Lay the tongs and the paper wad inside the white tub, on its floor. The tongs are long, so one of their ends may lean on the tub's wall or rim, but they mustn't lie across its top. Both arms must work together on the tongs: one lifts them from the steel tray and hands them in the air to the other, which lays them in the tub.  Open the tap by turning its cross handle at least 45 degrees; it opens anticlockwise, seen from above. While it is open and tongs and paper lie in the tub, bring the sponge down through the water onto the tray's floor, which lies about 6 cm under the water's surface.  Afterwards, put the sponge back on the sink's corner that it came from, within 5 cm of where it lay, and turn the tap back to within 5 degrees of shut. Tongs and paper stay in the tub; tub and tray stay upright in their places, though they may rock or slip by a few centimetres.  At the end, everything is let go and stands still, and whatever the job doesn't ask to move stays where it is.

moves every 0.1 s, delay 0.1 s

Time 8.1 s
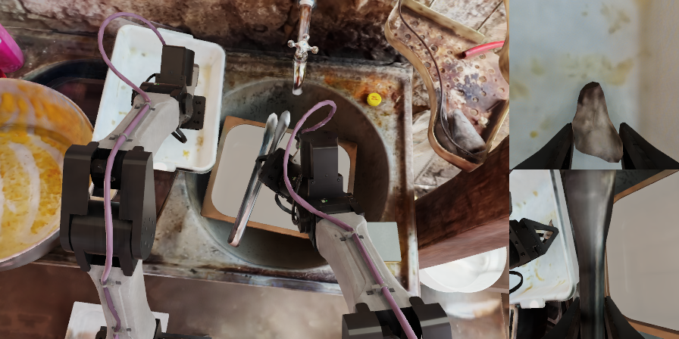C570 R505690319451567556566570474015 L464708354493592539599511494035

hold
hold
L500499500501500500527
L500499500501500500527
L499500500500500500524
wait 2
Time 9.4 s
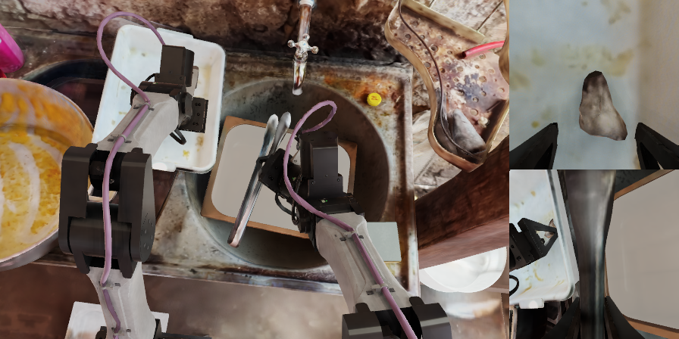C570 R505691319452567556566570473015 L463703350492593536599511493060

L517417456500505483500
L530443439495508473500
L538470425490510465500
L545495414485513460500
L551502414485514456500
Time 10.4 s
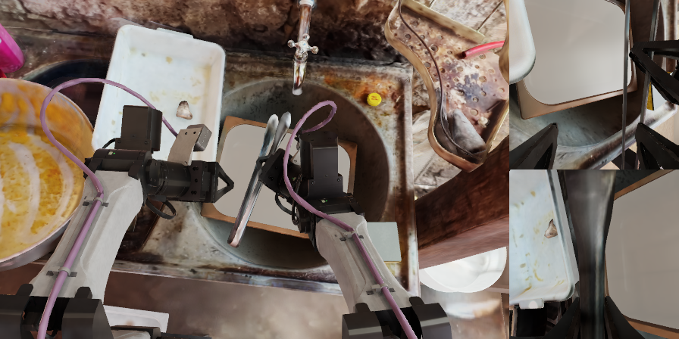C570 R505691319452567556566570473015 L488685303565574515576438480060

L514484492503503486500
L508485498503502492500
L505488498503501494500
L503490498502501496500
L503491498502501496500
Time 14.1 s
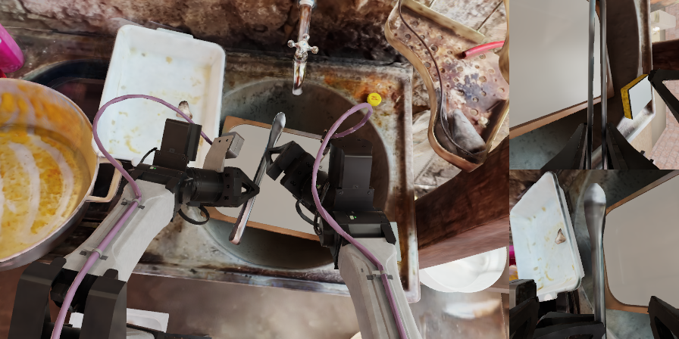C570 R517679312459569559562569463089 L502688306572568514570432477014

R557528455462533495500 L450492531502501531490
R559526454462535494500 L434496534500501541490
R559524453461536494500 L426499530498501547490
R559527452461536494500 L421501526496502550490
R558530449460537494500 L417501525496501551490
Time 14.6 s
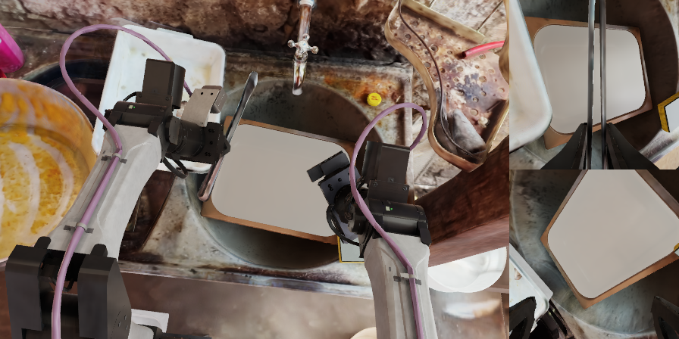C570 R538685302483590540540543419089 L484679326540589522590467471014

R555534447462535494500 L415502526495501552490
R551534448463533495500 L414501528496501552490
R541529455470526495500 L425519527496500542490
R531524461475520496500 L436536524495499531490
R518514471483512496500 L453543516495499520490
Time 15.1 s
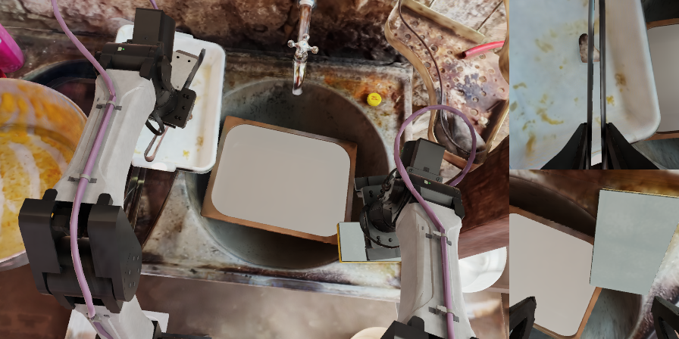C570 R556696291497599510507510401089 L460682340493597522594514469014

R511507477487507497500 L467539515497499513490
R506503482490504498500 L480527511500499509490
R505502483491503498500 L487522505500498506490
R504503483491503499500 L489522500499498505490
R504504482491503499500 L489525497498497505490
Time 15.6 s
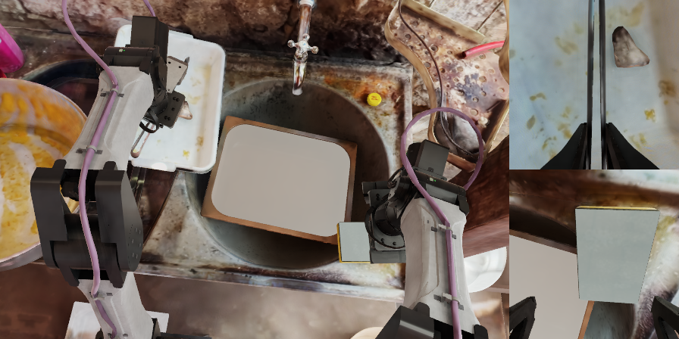C570 R558697289499600505503506400089 L454691344487597522592520468014

R503504485493502499500 L489521496497497505490
R502502489495501499500 L489517496497497505490
R500501494 L489512496498497505490
R500501496 L490511495498497505490
L490511494497497505490
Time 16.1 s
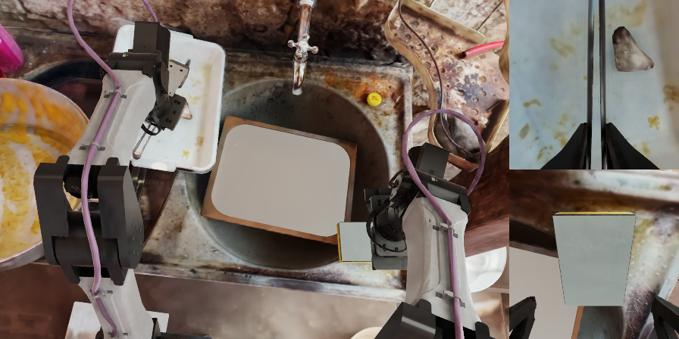C570 R559698285500600499501499400089 L454694345486597522592521467014

L490510493497497504490
L491509494497497504490
L493507495498497502490
L496504498
L498502499
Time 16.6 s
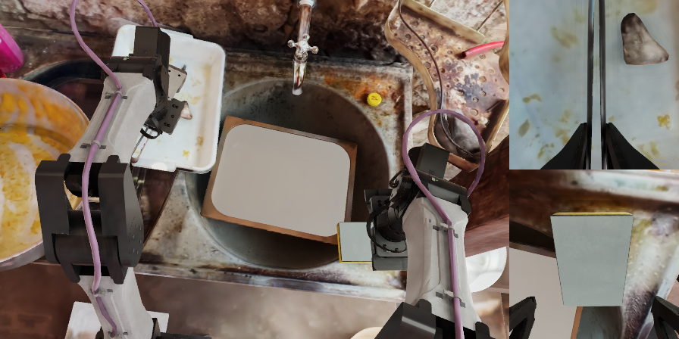C570 R559698285500600499501499400089 L452696344482596520592523468014

L499501499
L499501499
L499501499
hold
hold
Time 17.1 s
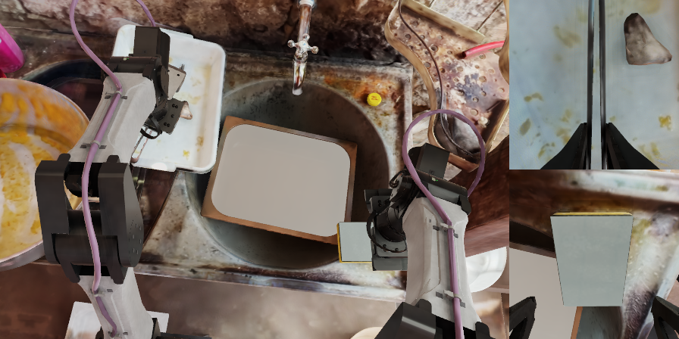C570 R559698285500600499501499400089 L451696344482596520592524469014

hold
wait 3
L500501499499501500534
L500501499499501500534
L500501499499501501524
hold
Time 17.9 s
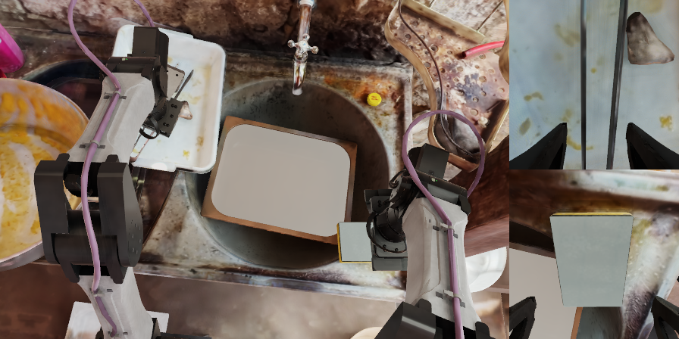C570 R559698285500600499501499400089 L450696343482596519593523470046

L503500500
L503499500
L504487498
L504476496
L507451494
L511426494
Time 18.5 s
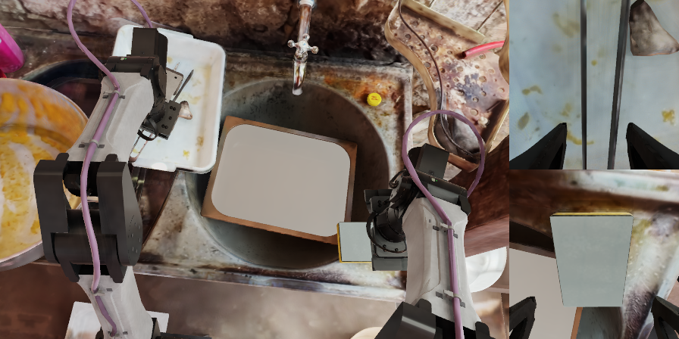C570 R559698285500600499501499400089 L450695341481597515592523469046

L526410496507506495540
L538405494509510490540
L558417495511519483525
L573432499513526477505
L584445501514532473500
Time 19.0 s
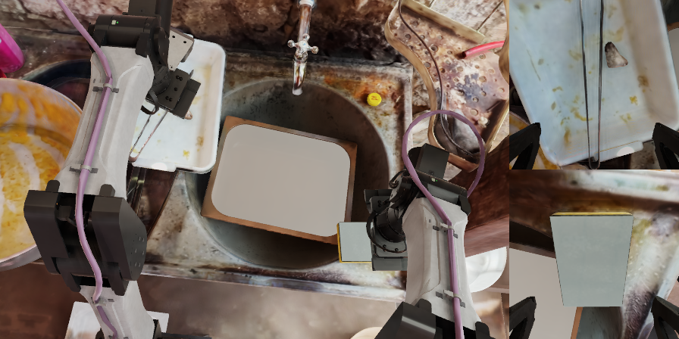C570 R559698285500600499501499400089 L464666344494596529590518459090

L589449506516534470500
L592443511519536468500
L594436516523536466500
L594436518523536466500
L593444518522535468500
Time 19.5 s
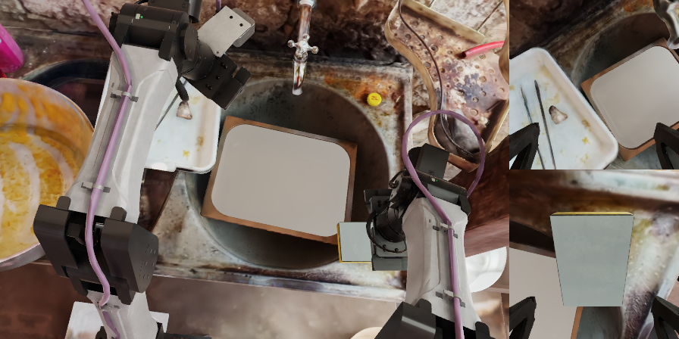C570 R559698285500600499501499400089 L495652347538584538570500429090

L580466518517528474500
L568484516513521480500
L555496516509514486500
L547501518508509490500
L540501518508506492500
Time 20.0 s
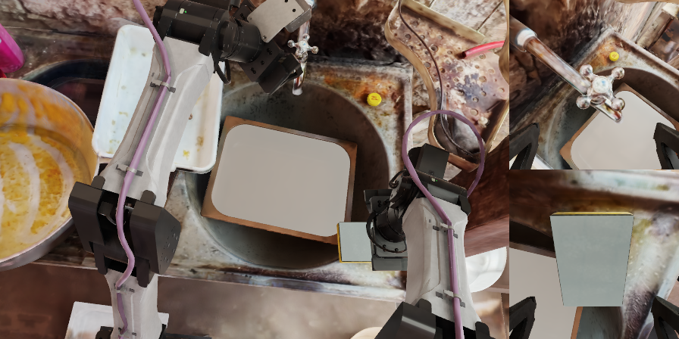C570 R559698285500600499501499400089 L517653354561572534552496414090

L535499517507504493500
L525489513507502493500
L517483509507501493500
L511478507507501494500
L509479505506501494500
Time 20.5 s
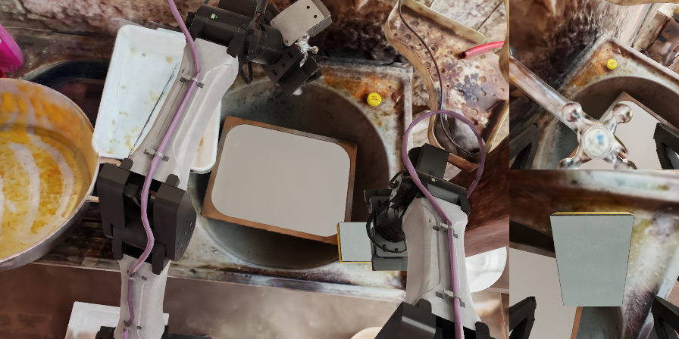C570 R559698285500600499501499400089 L524658357563570533550497413090

L508480503505501495500
L508480503505501495500
L508481502505502495500
L507484501504502496500
L505488499503502497500
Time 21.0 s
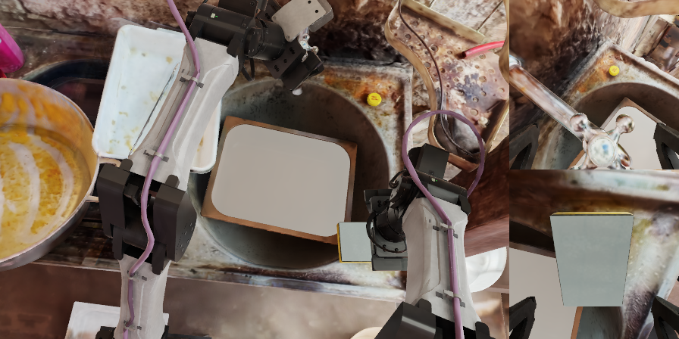C570 R559698285500600499501499400089 L525655358565567536549498413090

L503492498
L501495498
L499496498
L499497498
L499497499
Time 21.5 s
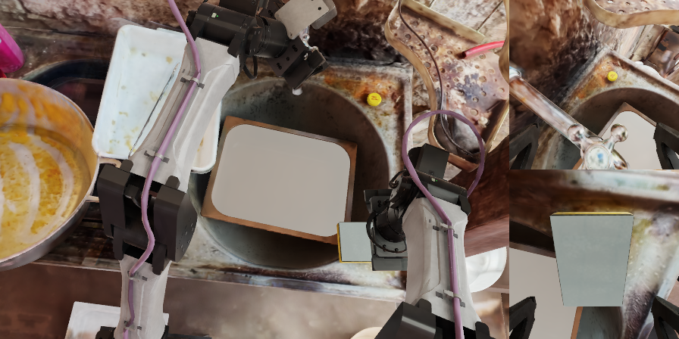C570 R559698285500600499501499400089 L526654358566566536548498412090

L499497499
L499497499
L499497499
L499497499
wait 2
L499502500
L499502500
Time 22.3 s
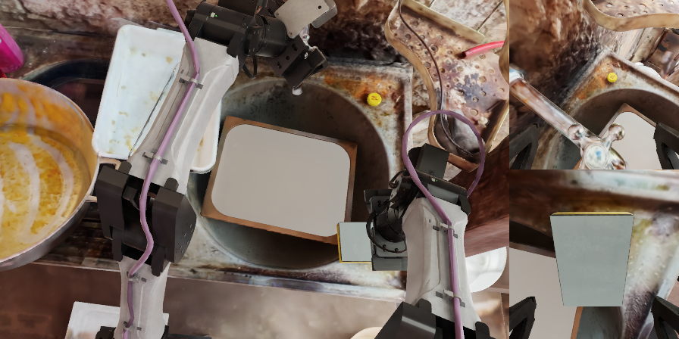C570 R559698285500600499501499400089 L526653358567565536548499412090

L499502500
L499502500
L499502500
L499502500
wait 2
R499510500 L499502500499498500477
R499520501 L499503501499497500477
R498533501 L499503501499497501487
R499539504 L500502502
R501533507 L500502502
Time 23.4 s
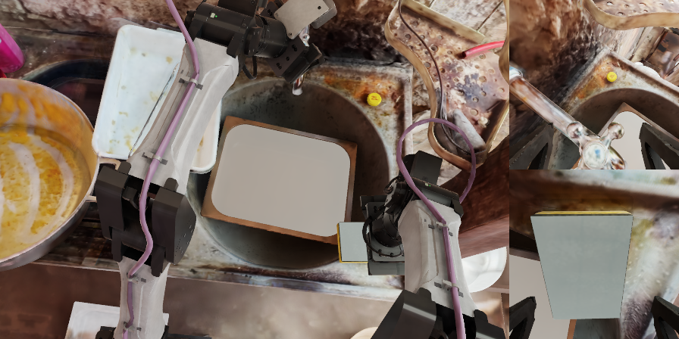C570 R558707282499600496501496400089 L526653358566566536549498413067

R503524510504500499500 L500501502
R504517512505500498500 L500501502
R503516509503500498500 L501501502
R502512506502500499460 L501501501501499500460
R502508503500500499460 L501501501501500500460
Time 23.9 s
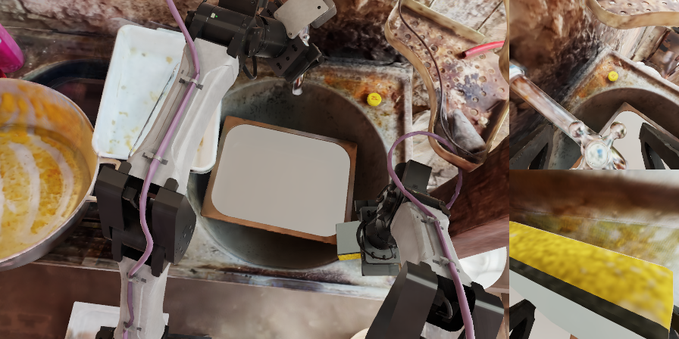C570 R559714286498600502501502400071 L526653358565566537550498414048

R501505496498500498460 L500500501501500500460
R505505491495501497460 L500500501501500500460
R507505489494501495460 L500501501500500500460
R513507478490504493473 L500501501500500500460
R511512463484505494487
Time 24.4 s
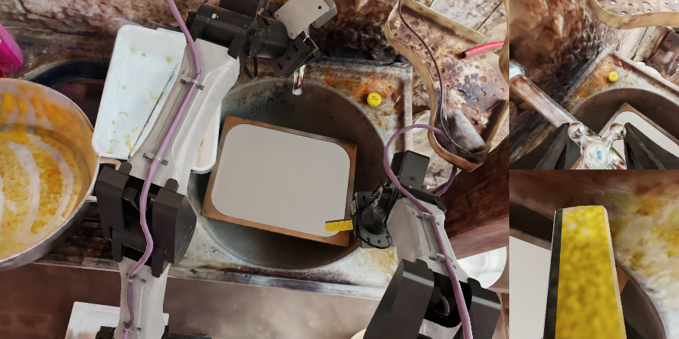C570 R556712295494599514506515401013 L526653358565566537551499414041

R510513460483505494488
R510513460483505494488
R510513460483505494488
R510502460482505494490 L500500502500493500490
R510492460482505494490 L499500503500485500490
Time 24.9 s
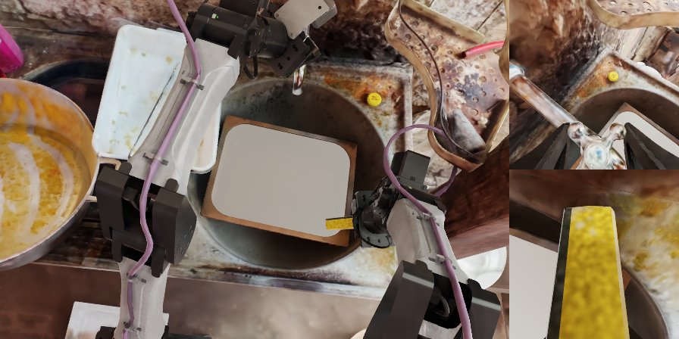C570 R556712295494599515506515401013 L526653358565566538551499414041

R498479470482508495490 L497500505501475500490
R485468481483510495490 L497500505500469500490
R465476502486512495490 L495500506500464500490
R447486523492513496490 L494500506500460501490
R440499537496516497490 L493500506500457501490
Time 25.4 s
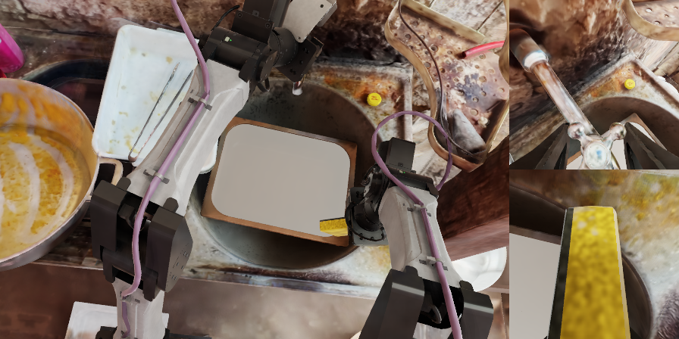C570 R546704295497600502500502400012 L525653359547566558578499438041

R440508542497520498490 L492500506500455501490
R450525542498520497490 L492500505501456501490
R457537541499518497490 L491500504501458501490
R472555534500514497490 L492500503501463501490
R482566531502510497490 L493500502501467501490
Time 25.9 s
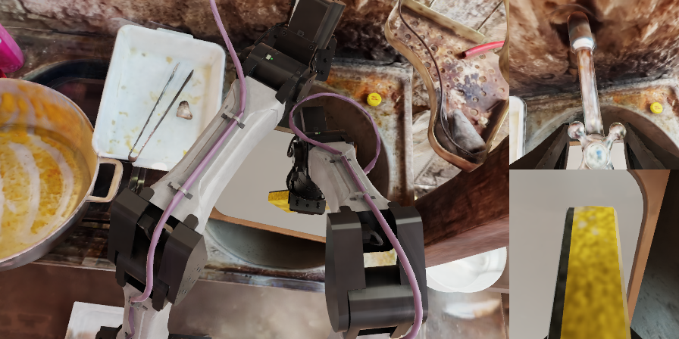C570 R524717308498600495485494401012 L524653361512566574599499484041

R490563528500507501490 L495500502501478502490
R492555530498504506490 L496500502501486502490
R493538528499502507490 L497500501501493502490
R495538516498501505490 L498500501501496502490
R500537502497501502490 L498500501501496502490
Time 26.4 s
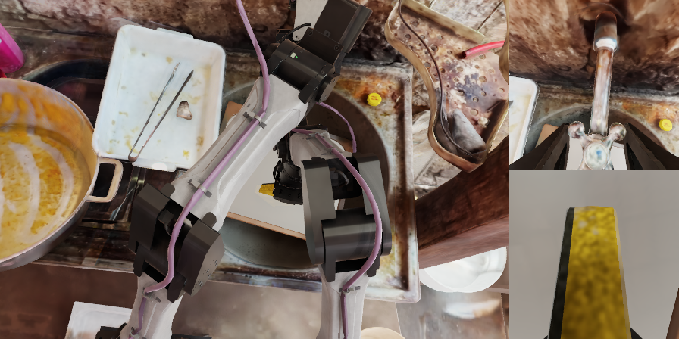C570 R521733316491599490480488403012 L523653361501566575600499500041

R500542501 L498500501501496502490
R501547501 L498500502501497502490
R501551500 L498500501
R500551500501499497490 L498500502
R500550500502499497490 L499500501
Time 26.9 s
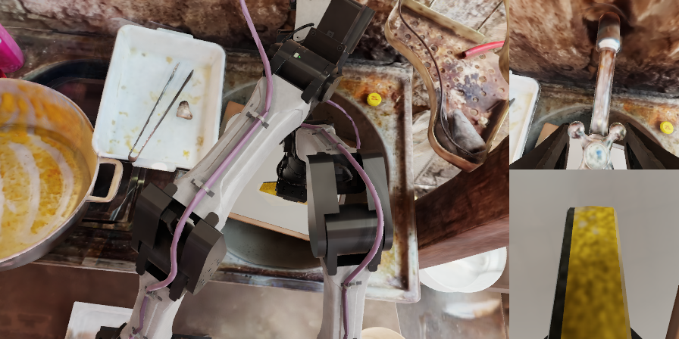C570 R521733316488598487479485403012 L523653361498566575600499503041

R500550500502499496490
R500550500502499496490
R500550500502499496490
R500550500502499496490
R500550500502499496490
R500550500502499496490
R500550500502499496490
R500550500502499496490
R500550500502499496490
R500550500502499496490
R500550500502499496490
R500500500500500500490 L500500500500500500490
hold
R500497500
R499498501
R497495501506499500490
R495493500511498500490
R491487500522498500490
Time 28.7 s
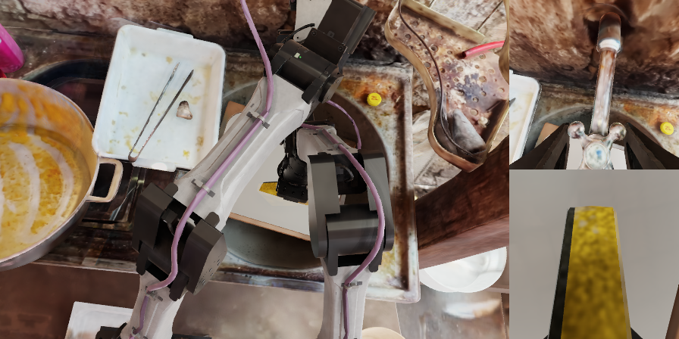C570 R521733315488599490479488403013 L523653361498566575600499504041

R486481502531497500490
R481478517537496499490
R479476538541496500490
R479479562542497500490
R480480571540498500490
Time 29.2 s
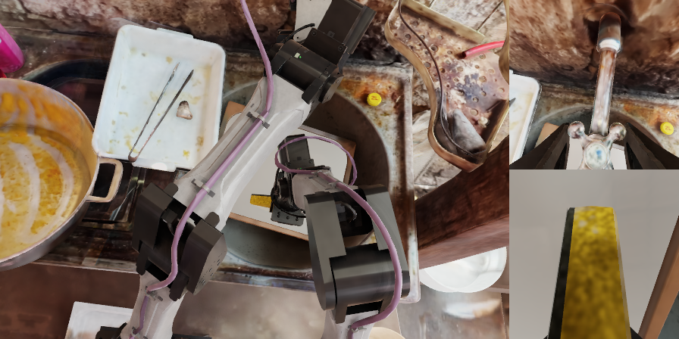C570 R516730312486597521484518403013 L523653361498566575600499504041

R479480575538499500490
R478483573535499500490
R481489561529499500490
R484488554526500500490
R489484542521500500490
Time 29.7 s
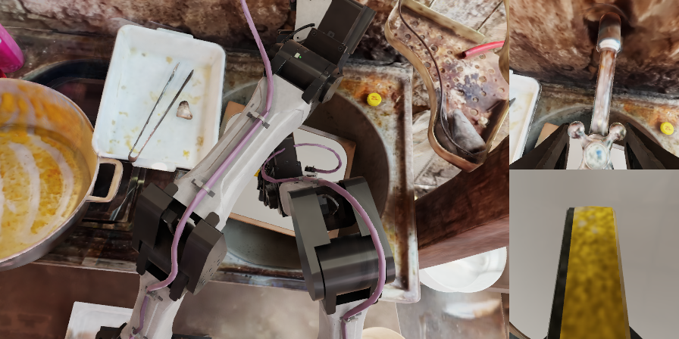C570 R509729331484585550486549414013 L523653361498566575600499504041

R492483533516501500490
R493485524511501500490
R494488519509500499490
R494490515507500499490
R495491514506500499490
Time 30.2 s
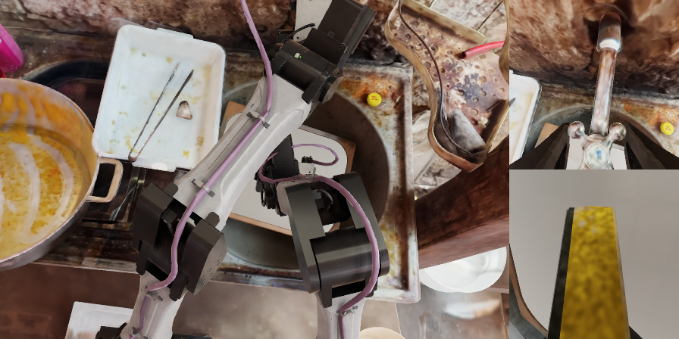C570 R508727336485580558486556419013 L523653361498566575600499504041

R496493512505500500490
R498495508504500500490
R500498503
hold
hold
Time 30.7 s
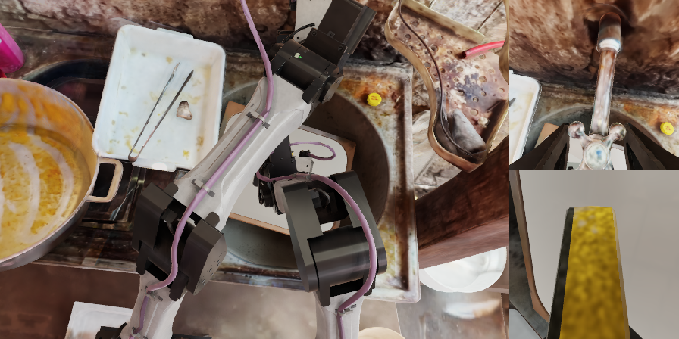C570 R507725340485577562486561422013 L523653361498566575600499504041

R500502498
R500502498
R500502498
R500501498
R499501498
R500501498
R500501498
R500501498
hold
R500508498
R499514498498500500490
R499519496497500500490
R500519496496499500490
R500513496496498500490
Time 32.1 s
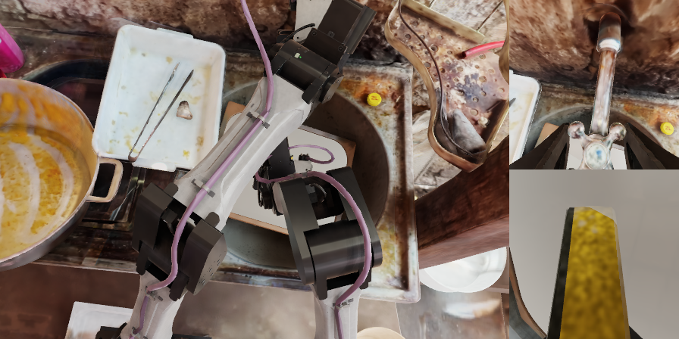C570 R507730338485579559486558420013 L523653361498566575600499504041

R501511495495497500490
R502513492493496499490
R503516489491496499490
R504519486491495500490
R504523483492494501490
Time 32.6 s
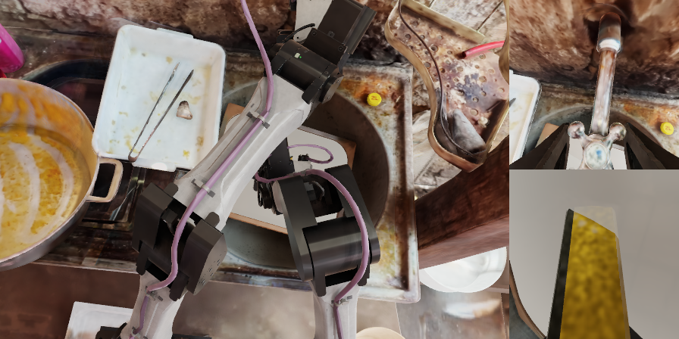C570 R507730338485579559489558419013 L523653361498566575600499504041

R506524482498492503490
R507524480504490506490
R507525479508489507490
R507523480511488508490
R505521482510489507490
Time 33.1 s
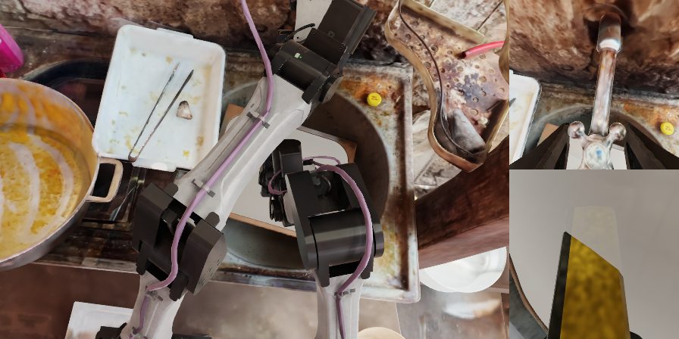C570 R510733337473569567491568427013 L523653361498566575600499504041

R503518484510489507490
R500514487505491504490
R499512488500494502490
R499511488497496501490
R500511489495497500490
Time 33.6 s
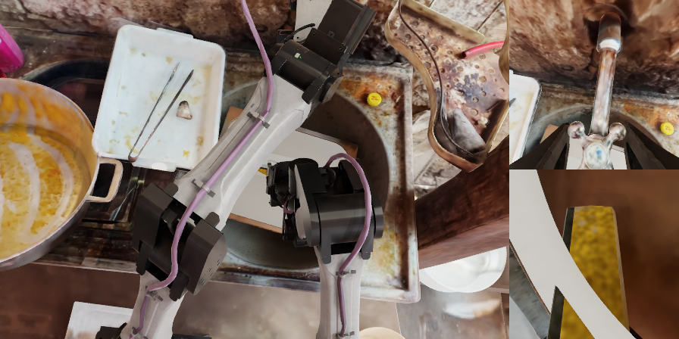C570 R511735335465559573492575435013 L523653361498566575600499504041

R499512489495497501490
R499511489495497501490
R498511489495497501490
R498511490495498500490
R499511490495499500490
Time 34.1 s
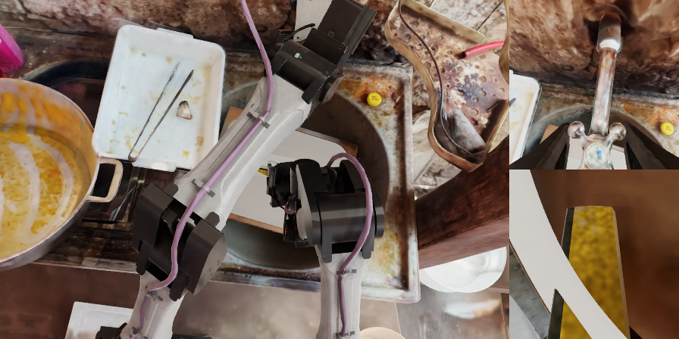C570 R511735335464559572492575435013 L523653361498566575600499504041

R500510491495500500490
R500509492495500500490
R500508493496500500490
R500508494496500500490
R500507494496500500490
R500507495496500500490
R500507495496500500490
R500507495497500500490
R500507495497500500490
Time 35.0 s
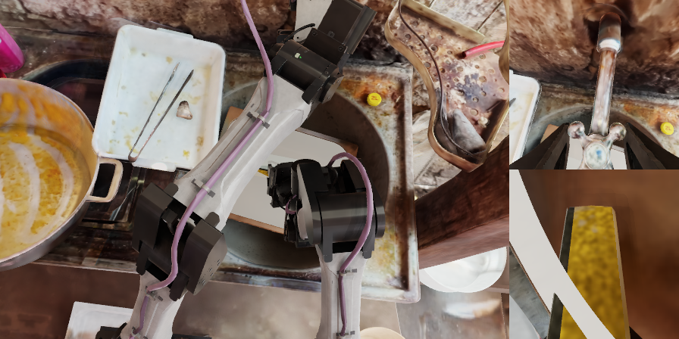C570 R511735335463559572492575435013 L523653361498566575600499504041

R500506495497500499490
R500506495497500499490
R500506495497500499490
R500506495497500499490
R500506495497500499490
R500506495497500499490
R500506495497500499529
R500506495497500499529
R500503497498500500521
R499489511506500500500
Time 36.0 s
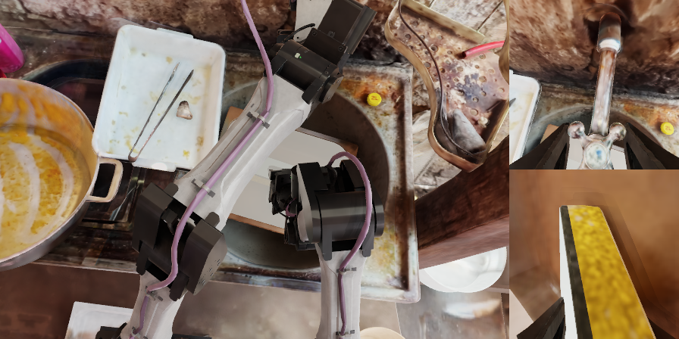C570 R512740330464565567493570429039 L523653361498566575600499504041

R499489510505500500500
R499489510505500500500
R500483504503501499500
R501477497501501497500
R502470491499501496500
R504462490499502494500
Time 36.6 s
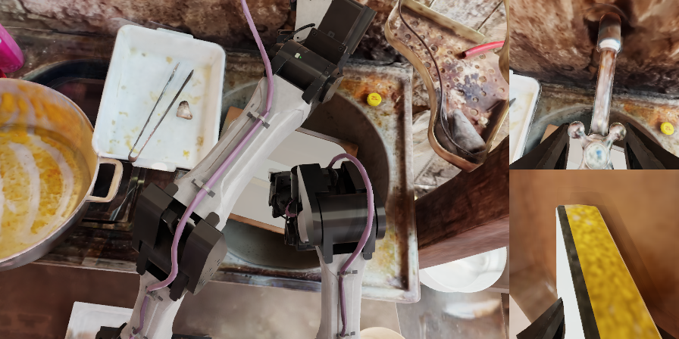C570 R512740325464570561494564423040 L523653361498566575600499504041

R504458500499503491500
R504458509497503488500
R502463521491504483540
R504465533487506479540
R504471534481507475531
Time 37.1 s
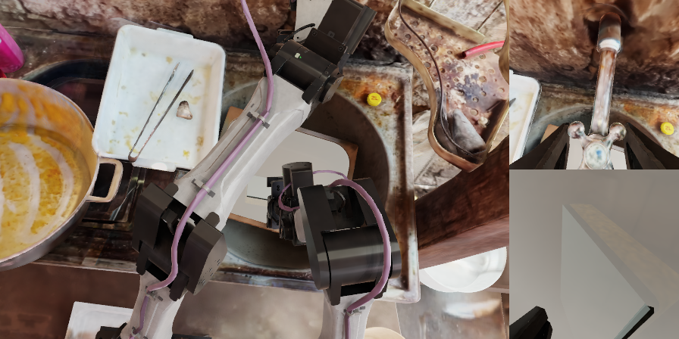C570 R511735320476587542503544410079 L523653361498566575600499504041

R507478525476508472511
R511482523475509472506
R514487519475510472500
R515488514481509476500
R514485513488508481500
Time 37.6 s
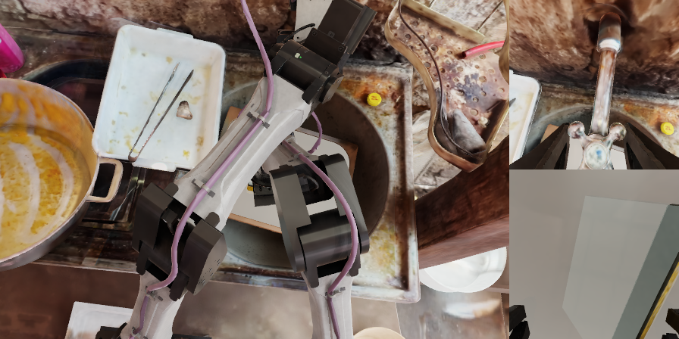C570 R510734325506600503509502400089 L523653361498566575600499504041

R512482514498506487500
R509481520506505492500
R505482527512504495500
R501483534515504497500
R499484538517503498500
